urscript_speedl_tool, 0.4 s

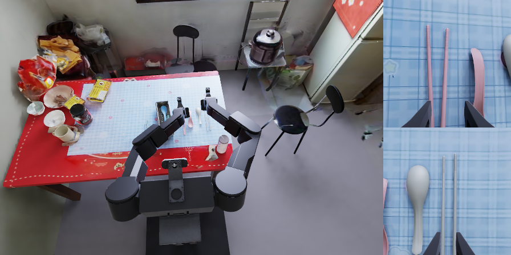R 94 1134 814, -3 90 43, 100 0 8, 13. L -69 1194 798, 10 85 51, 98 -16 7, 29. Camera 1259, -1 87 50, 100 1 0

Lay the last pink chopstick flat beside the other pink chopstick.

speedl(in_tool([0.000, 0.000, 0.000, 0.00, 0.00, 0.00]), a=5) # right
rq_move(218) # right
speedl(in_tool([0.037, -0.091, -0.145, 0.01, -0.01, 0.00]), a=5) # left
rq_move(178) # left
